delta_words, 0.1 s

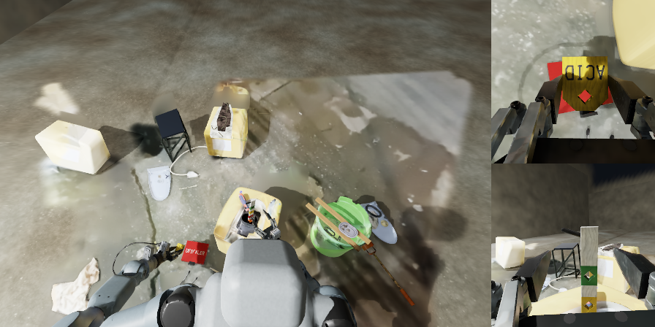R 55 995 466, -52 -19 83, 85 1 53, 69. L -388 1277 387, 39 73 56, 91 -22 -35, 47. Camera 1475, 0 79 62, 100 1 0

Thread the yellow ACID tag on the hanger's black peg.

R right 0 tipaway 0 open 1 L right 42 up 52 away 3 tipaway 3 tipright 7 close 17
